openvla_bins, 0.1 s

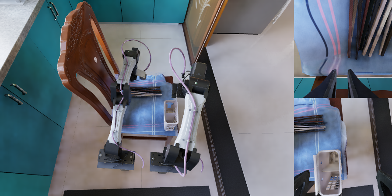R 190 -27 776, 4 4 100, 100 7 -4, 90. L -108 -133 1083, -12 43 89, -4 90 -44, 15. Camera 970, 0 -50 -87

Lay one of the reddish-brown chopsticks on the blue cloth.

128 128 128 128 128 128 255 128 128 128 128 128 128 41
